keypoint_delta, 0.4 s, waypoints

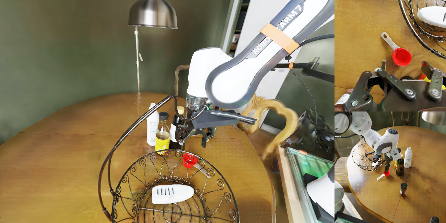R 122 370 380, 2 99 -12, -97 -1 -26, 81. Camera 461, 3 50 87, 100 -6 0

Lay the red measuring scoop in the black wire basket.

R495569493503496492510503502
